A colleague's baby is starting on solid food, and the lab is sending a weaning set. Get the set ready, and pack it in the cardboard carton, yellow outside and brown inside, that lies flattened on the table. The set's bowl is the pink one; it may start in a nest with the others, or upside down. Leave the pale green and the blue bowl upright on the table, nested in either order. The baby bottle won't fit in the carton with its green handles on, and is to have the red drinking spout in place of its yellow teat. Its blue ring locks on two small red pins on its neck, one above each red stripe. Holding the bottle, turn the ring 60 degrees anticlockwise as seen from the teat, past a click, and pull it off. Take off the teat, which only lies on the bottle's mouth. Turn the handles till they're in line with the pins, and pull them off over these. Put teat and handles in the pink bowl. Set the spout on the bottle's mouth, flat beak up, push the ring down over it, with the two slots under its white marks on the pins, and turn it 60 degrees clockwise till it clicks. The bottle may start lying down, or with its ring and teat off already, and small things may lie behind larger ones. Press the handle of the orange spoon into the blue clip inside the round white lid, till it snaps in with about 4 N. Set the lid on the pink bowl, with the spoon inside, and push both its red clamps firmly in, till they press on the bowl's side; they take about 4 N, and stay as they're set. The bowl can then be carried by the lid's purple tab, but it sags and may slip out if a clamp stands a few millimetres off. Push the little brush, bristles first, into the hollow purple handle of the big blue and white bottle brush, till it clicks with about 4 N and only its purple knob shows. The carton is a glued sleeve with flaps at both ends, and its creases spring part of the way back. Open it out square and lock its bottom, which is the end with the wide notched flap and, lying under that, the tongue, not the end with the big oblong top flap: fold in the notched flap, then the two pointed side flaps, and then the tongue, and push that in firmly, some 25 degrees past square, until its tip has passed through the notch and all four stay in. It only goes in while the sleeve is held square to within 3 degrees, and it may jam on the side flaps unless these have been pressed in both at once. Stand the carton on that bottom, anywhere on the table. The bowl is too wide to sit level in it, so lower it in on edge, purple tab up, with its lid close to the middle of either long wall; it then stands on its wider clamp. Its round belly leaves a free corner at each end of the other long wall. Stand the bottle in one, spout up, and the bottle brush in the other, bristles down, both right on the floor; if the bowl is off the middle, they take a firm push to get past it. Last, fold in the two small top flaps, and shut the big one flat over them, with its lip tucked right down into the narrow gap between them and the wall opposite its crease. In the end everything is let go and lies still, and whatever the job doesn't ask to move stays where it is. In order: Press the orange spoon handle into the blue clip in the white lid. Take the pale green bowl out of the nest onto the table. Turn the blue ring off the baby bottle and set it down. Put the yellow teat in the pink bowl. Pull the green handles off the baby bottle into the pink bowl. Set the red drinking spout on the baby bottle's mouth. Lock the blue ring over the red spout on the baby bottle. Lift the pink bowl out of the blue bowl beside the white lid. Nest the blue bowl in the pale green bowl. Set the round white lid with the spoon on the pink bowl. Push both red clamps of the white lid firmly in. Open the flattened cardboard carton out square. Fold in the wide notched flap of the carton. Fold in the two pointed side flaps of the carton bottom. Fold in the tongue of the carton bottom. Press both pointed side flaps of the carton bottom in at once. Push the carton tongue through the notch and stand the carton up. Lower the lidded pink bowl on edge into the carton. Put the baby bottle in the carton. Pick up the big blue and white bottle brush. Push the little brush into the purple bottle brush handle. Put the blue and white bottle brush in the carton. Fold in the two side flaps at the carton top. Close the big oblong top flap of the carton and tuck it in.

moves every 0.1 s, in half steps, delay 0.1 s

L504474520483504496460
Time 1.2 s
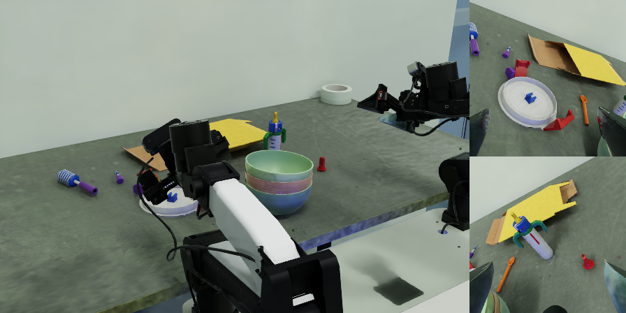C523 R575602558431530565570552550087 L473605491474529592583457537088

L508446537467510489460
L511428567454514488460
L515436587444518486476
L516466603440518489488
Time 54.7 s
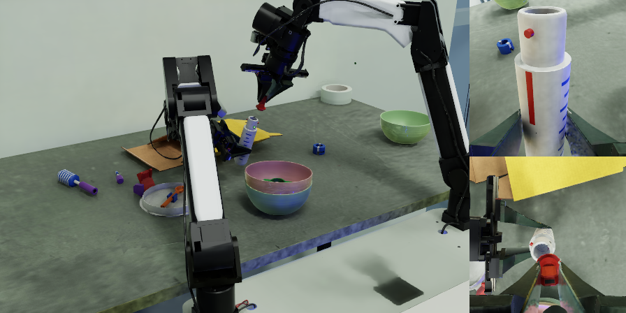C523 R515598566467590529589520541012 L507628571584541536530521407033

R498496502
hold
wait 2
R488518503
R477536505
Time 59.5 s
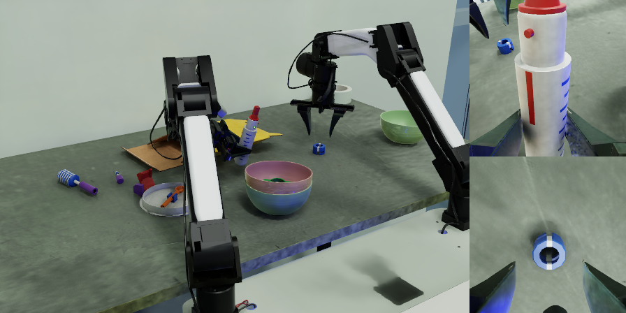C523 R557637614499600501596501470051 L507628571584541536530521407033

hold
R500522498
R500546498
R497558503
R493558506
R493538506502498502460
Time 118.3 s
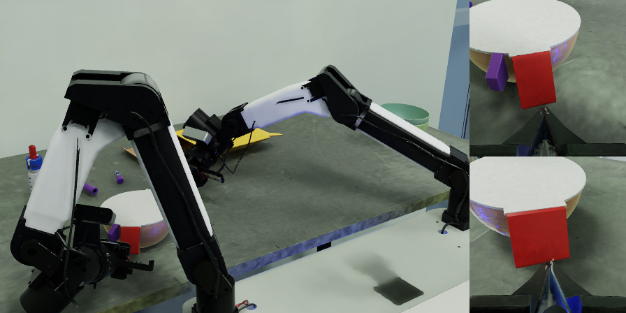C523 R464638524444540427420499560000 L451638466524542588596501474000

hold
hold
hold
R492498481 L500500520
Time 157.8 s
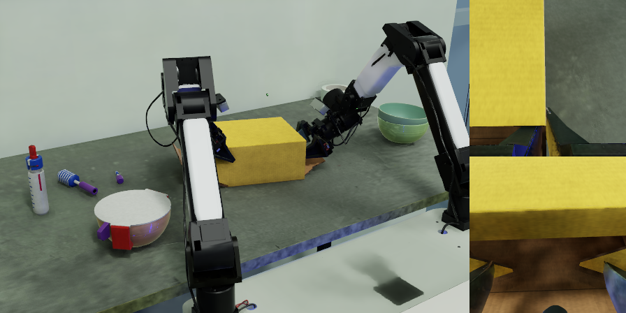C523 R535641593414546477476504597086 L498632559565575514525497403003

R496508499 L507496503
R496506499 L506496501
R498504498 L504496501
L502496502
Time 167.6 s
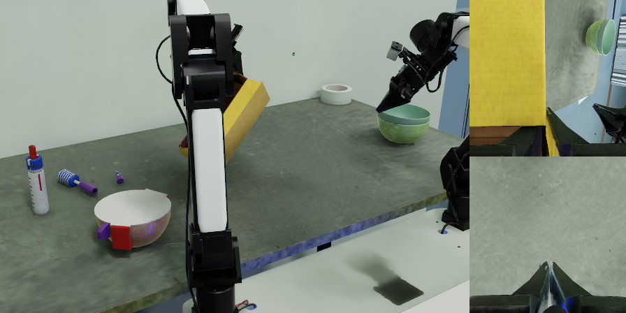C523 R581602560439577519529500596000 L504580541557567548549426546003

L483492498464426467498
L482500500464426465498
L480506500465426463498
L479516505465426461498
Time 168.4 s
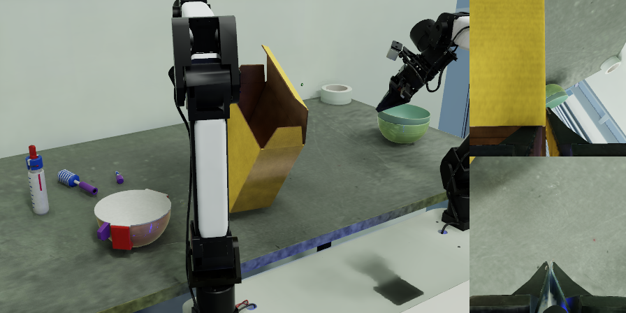C523 R581601560438576520530499596000 L502582538546566560456458579003

L482564504465432454498
L482562504468438458498
L485556505471444463498
L487532505484464481498
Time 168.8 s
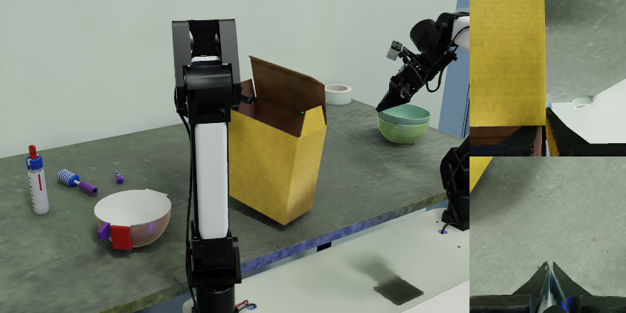C523 R581601560438576520530499596000 L501594538543567561422493562003

L487512505495480495498
L487502505500490502498
L488504503501494504498
L488504503499494504498
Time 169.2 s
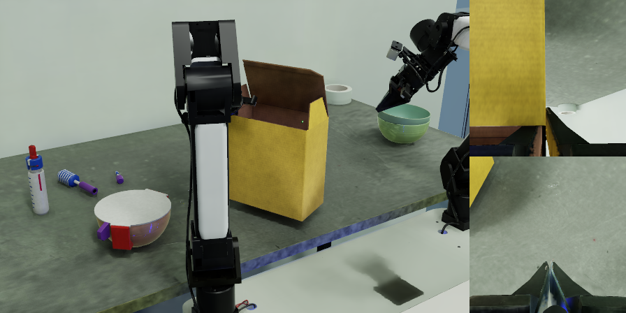C523 R581601560438576520530499596000 L501596538542566562416501555003

L488504503499494504498
L490504502498494502498
L494502501
hold
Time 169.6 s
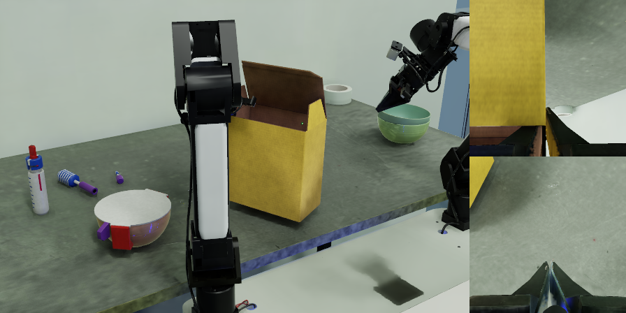C523 R581601560438576520530499596000 L500596539539567563415500553003

hold
hold
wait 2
R484488475504504507500 L500516500
R467476450509508514500 L500532500
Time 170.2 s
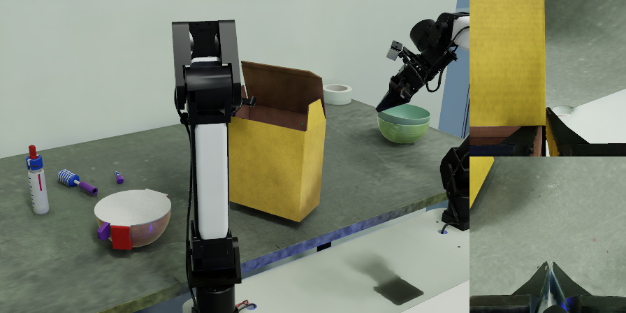C523 R581601560438576520530499596000 L500597539539568563415500553003

R451466425511512524500 L500534502
R442466414511516530500 L499524504
R436466412506516536500 L499512504
R431464421502516538500 L500504502
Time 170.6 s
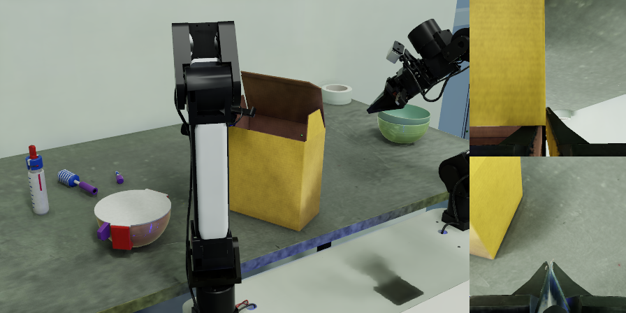C523 R571596542428564526530495595000 L499602539539567563415500552003

R429460430502522536500
R428454434501526534500
R430450433505534534500
R433448427507534533500
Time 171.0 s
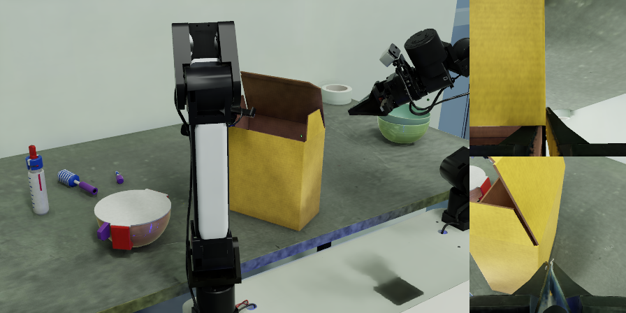C523 R556591524418549531534498594000 L499602539539567563415500552003

R445450436507532533500
R455456446506530529500
R478470474504520520500
R495484497500510510500
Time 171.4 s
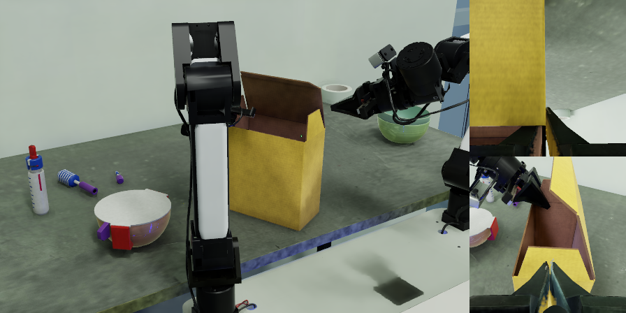C523 R545584511418534546548499588000 L499602539539567563415500552003

R502490508499506506500
R501494504
R501494504
R501496504
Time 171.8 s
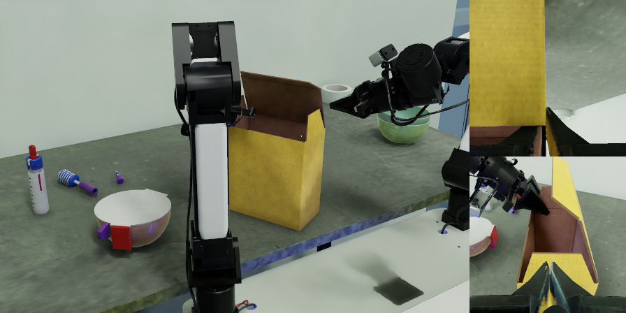C523 R545583510418531548551502586000 L499602539539567563415500552003

R501496504
hold
hold
hold
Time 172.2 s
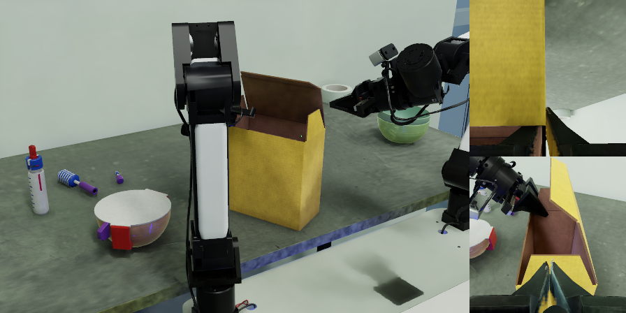C523 R545582511418531548551502586000 L500602539539567563415500552003

hold
R479500517
R458500532
R447498536
R442498535502494500500
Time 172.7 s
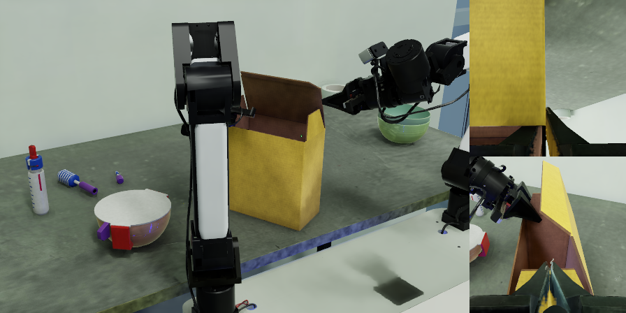C523 R541582516419530551554502584000 L500602539539567563415500552003

R471496537502492500500
R500496539502492500500
R516494535
R517498529
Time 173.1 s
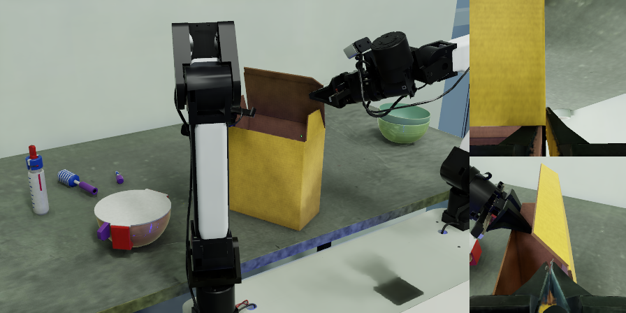C523 R537582524419530550553501585000 L500602539539567563415500552003

R516498527
R516500527
R509502514
R502504502
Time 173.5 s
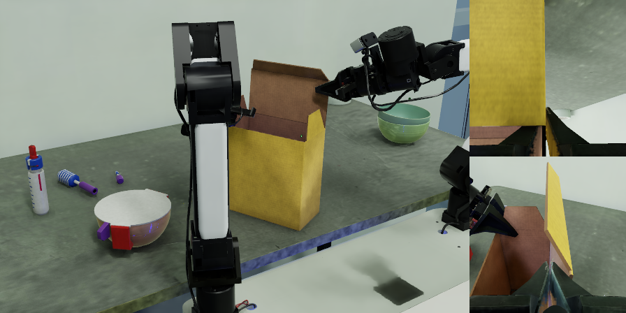C523 R541581530418530550552501585000 L500602539539567563415500552003

R499504496
R499504496
R497502497
R497502497
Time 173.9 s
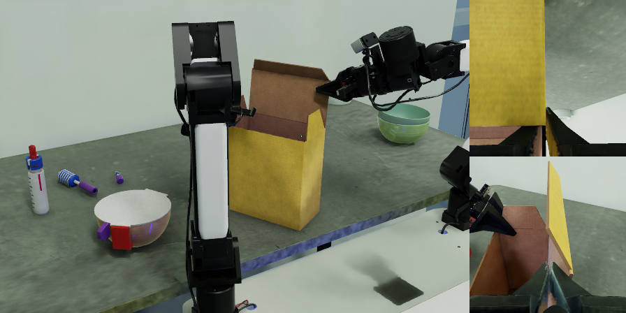C523 R541581530418530549552501586000 L500602539539567563415500552003

hold
hold
hold
R522500479 L500498500500500500514
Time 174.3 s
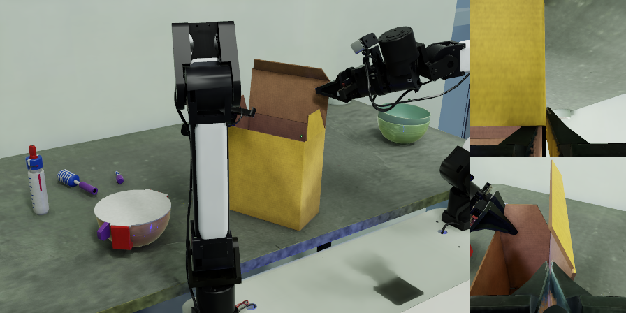C523 R541581530418530549551500586000 L500602539539567563415500552003

R544500460 L500496500500500500508
R572516484496502493500 L498494500502500500520
R585530516495502487500 L497490505504500501514
R584544555493496479500 L486464485504500499508
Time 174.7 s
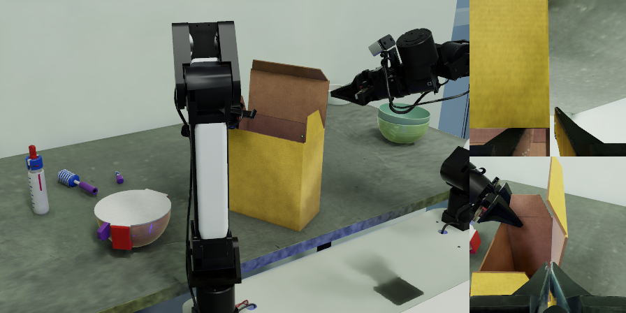C523 R550582526417532546549501587000 L500603538539569562415501553020

R575554580494490471500 L474438467
R571558581491480459500 L465414450
R570560569489470451500 L463408443504502501500
R567554563483464452500 L446448432514524515500
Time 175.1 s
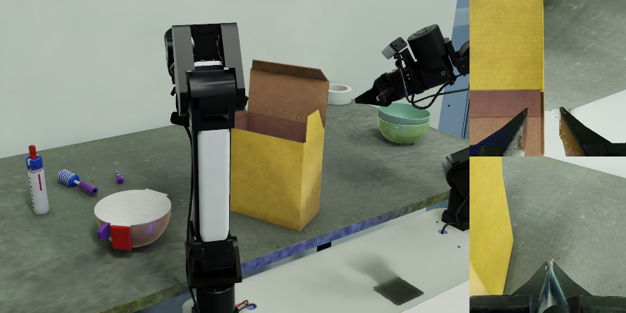C523 R566591544427551545550496587000 L494592531538568562415500552025

R564548566478462458500 L428488426521542530500
R556538557479466470500 L418522426529556541500
R550528549483472479500 L421532429535564548500
R525512521492480492500 L423532429542564552500
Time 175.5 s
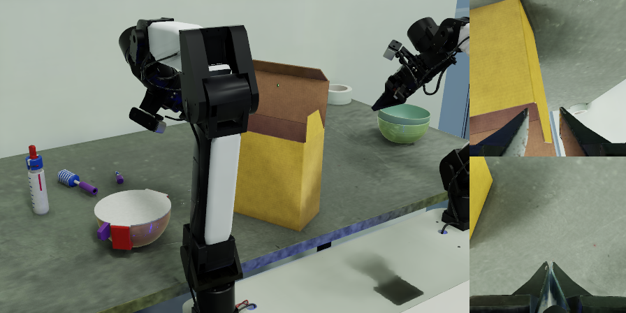C523 R579600559438574525536498593000 L480592517540569560431480569025

R506502501498488498500 L423532429545562554500
R496494491500492502500 L428530432547560555500
R497496495 L432530433549558557500
R497496495 L437528436552556560500
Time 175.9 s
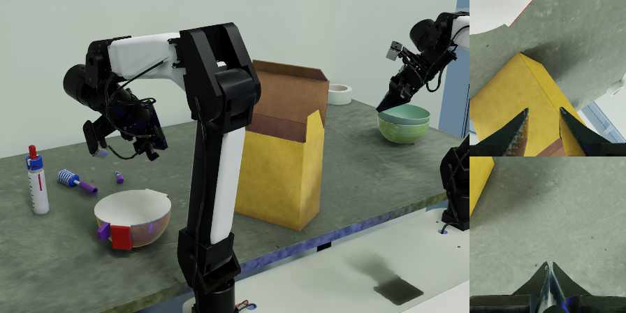C523 R582602561439577520530499595000 L465600502541567561470446579025

R497496495 L442526439553554562500
R497498497 L447524444551552563500
L452524449551552563500
L455524455551552563500
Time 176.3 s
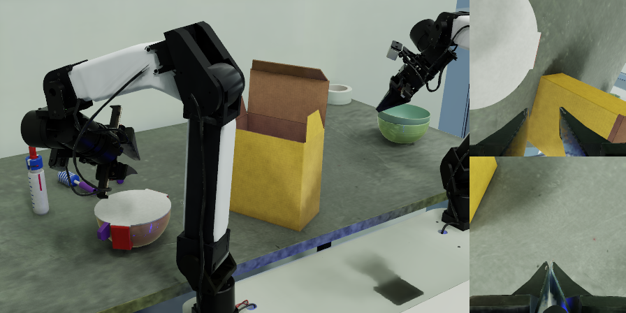C523 R582601561439577519529499596000 L453607490539563567516424563025

L458524458551550565500
L461526463551548565500
L464526467551548565500
L465528473551546565500
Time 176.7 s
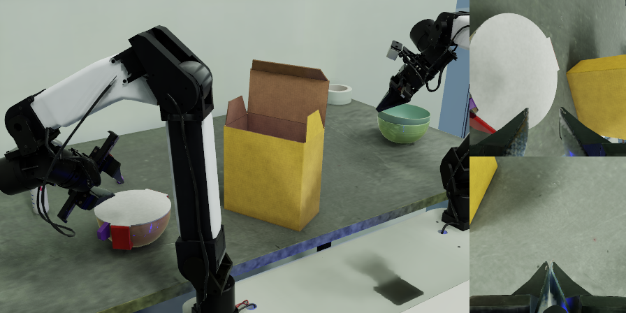C523 R582601560438576519529499596000 L446615481539558572559424529025

L466530477553546564500
L468532483553544564500
L470534486555542562500
L471534488555540562500
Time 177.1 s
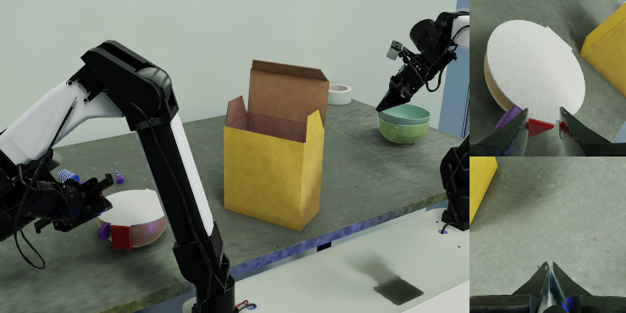C523 R581601560438576519529499596000 L440623476542550576585448487025

L471536488555540562500
L473530490549536555500
L477526491543530548500
L489510494525518529500
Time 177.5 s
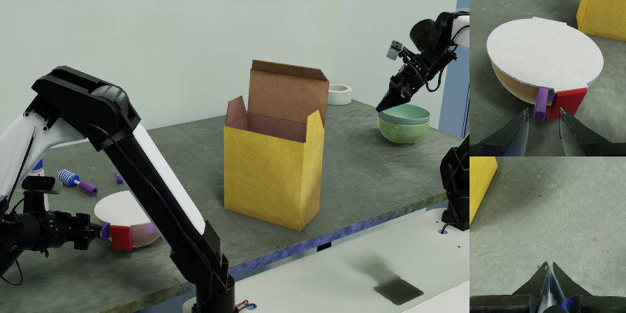C523 R581601560438576519529499596000 L435631474547541578588488454025

L496500499511506514500
L498494500
L498494500
L498494500
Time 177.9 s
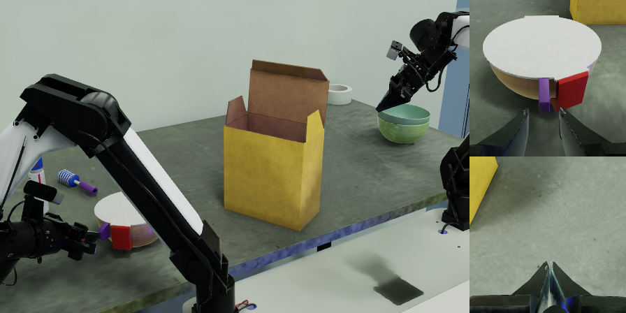C523 R581601560438576519529499596000 L434632473548539579585501448025

L498494500
L498494500
L498496500
hold
hold
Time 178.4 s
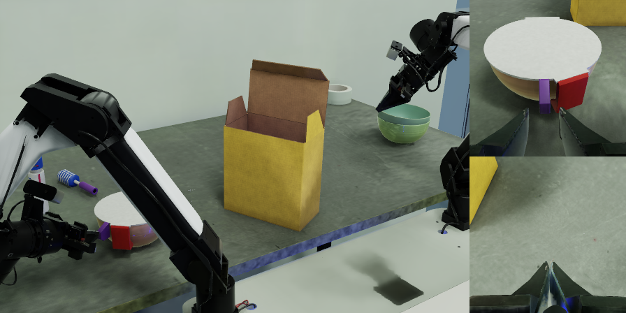C523 R581601560438576519529499596000 L434632473547539579586500449025

hold
L510506516
L519514531
L521522540
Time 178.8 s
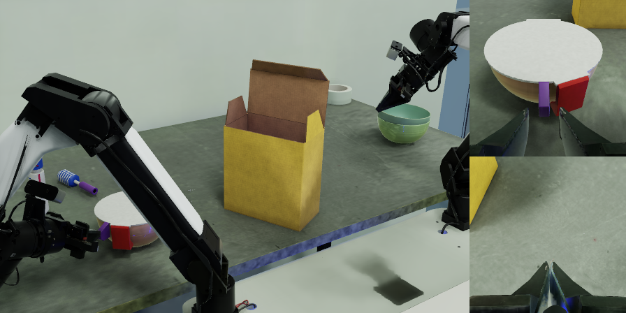C523 R581601560438576519529499596000 L436632475547538580586499449025

L519524541
L508516525500498502476
L498508511500498502476
L495502503500498502488
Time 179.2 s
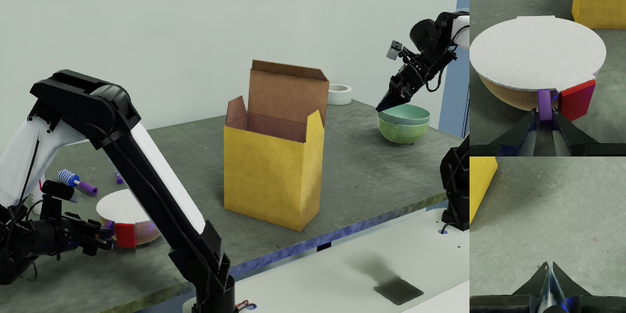C523 R581601560438576519529499596000 L439635481547538579586499449011

L500504500498502500491
L500504500500502502491
L498502498500500502491
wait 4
L500502500500502500514
L500502500500502500506
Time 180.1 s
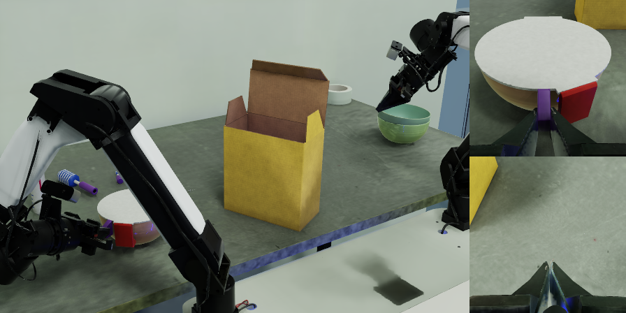C523 R581601560438576519529499596000 L439635481546538580586500450011

hold
hold
hold
hold
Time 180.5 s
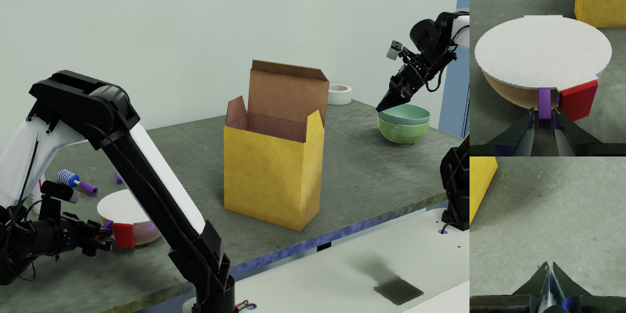C523 R581601560438576519529499596000 L439635481547538580586500449016

hold
L506500507
L509500514
L507500513500498500484
L500498508500496502484
L498498502500498500491
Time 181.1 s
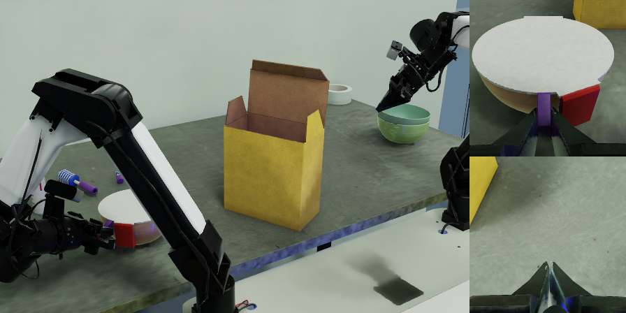C523 R581601560438576519529499596000 L440636482547539579586500449010

L498498502500498500491
L498498502500498500491
hold
hold
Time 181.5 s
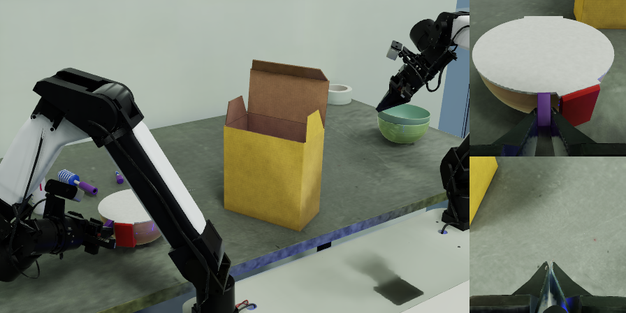C523 R581601560438576519529499596000 L440635482547539579586500449010

hold
hold
L496466499498498498491
L495432495495496495491
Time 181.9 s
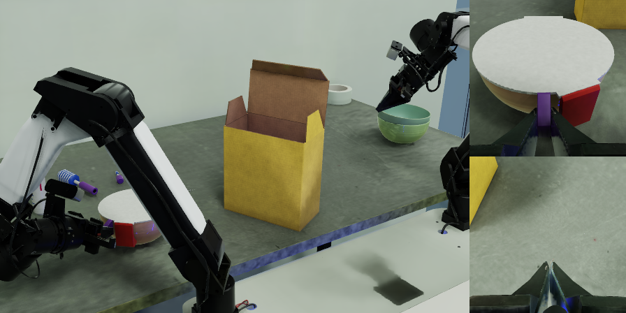C523 R581601560438576519529499596000 L440635482547540579586500449010

L504404509478482472491
L518396525462470449491
L528400533452462439491
L534406533449458437491
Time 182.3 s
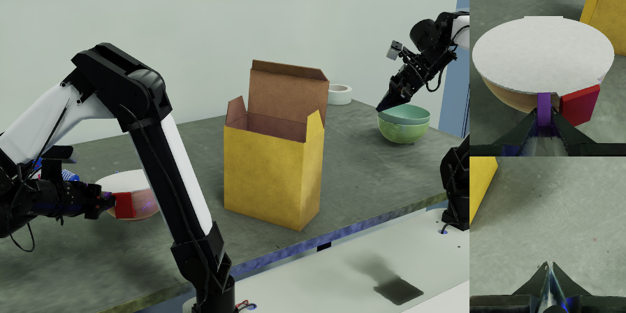C523 R581601560438576519529499596000 L441620484545547576589480460010

L540408534448454440491
L545406535449452444491
L552404532451448445491
L558404530452446447491
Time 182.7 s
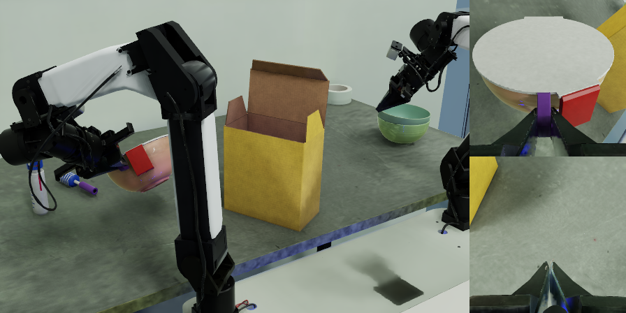C523 R581601560438576519529499596000 L449603490542558570582443497010

L565404527454442451491
L570404521457440454491
L571406517461436455491
L572408513465432454491
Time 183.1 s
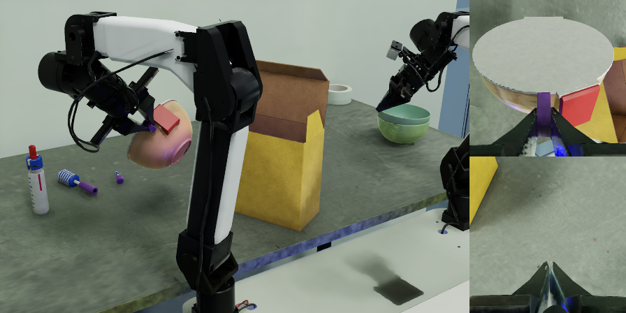C523 R581601560438576519529499596000 L463586494536568564557430543010

L570412509470430455491
L567414508474430455491
L561418509478430454491
L557422510481430451491
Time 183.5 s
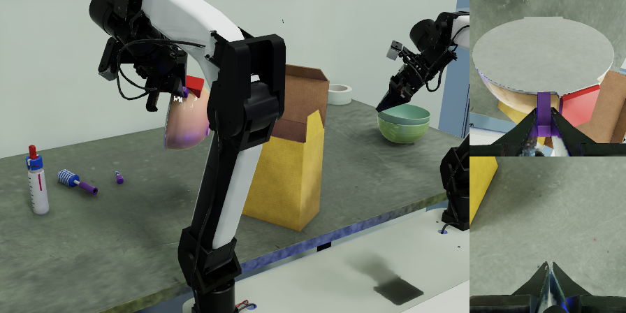C523 R581601560438576519529499596000 L478571495530573562513433573010

L553430517483432449491
L550434522484434446491
L548444532482436447491
L550450540480438445491
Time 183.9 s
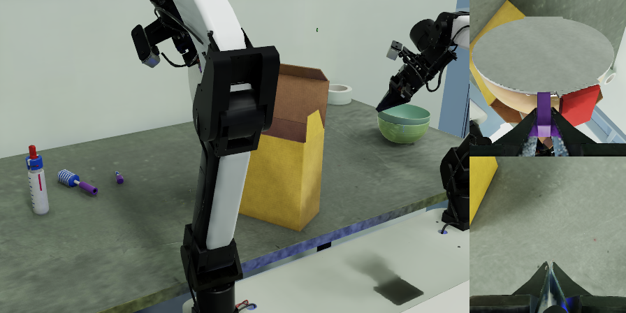C523 R581601560438576519529499596000 L491559497530573562462449578010

L557462553478440445491
L563470562475442444491
L561478562475450450491
L556484559478456458491
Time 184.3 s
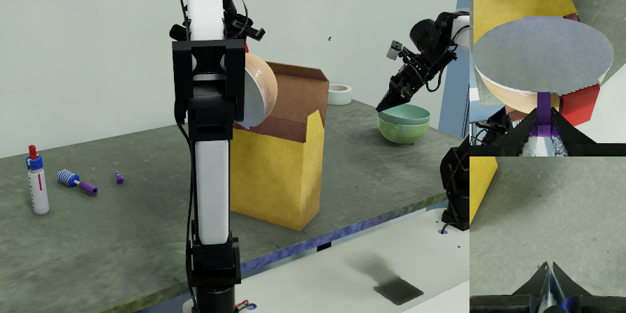C523 R581601560438576519529499596000 L504554505535574557426485565010

L531486538491472475491
L507484521502486489491
L495480513510494500491
L494482511511496502491
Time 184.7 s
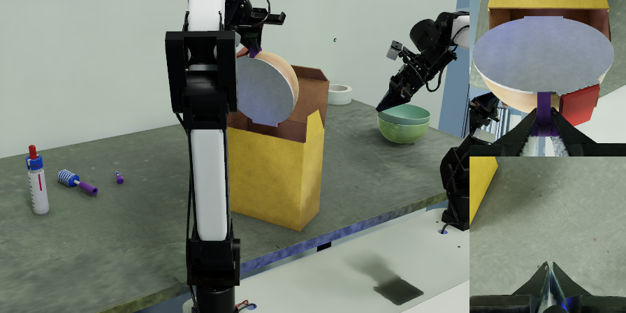C523 R581601560438576519529499596000 L510555510538575554416503554010

L496484511511498502491
L496484511511498502491
L498486509508500500491
L499492506
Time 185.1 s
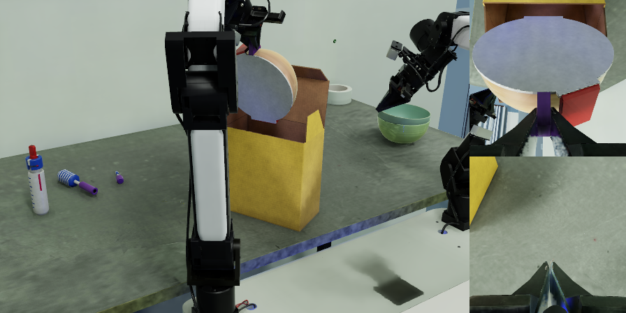C523 R581601560438576519529499596000 L510553511537574557416501553010

L499496504
hold
hold
hold
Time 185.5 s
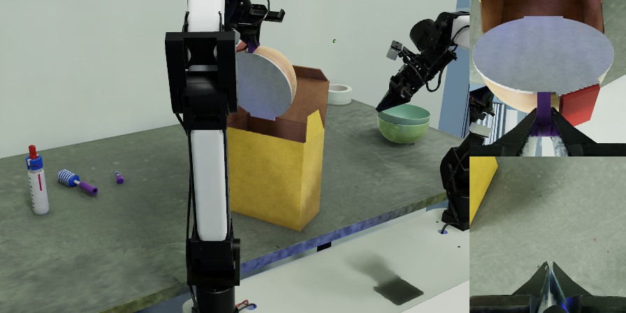C523 R581601560438576519529499596000 L509553512537573558415500553010

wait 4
L508528507498500500491
L512556516497500503491
L519576529490498508491
L519578541486496511491
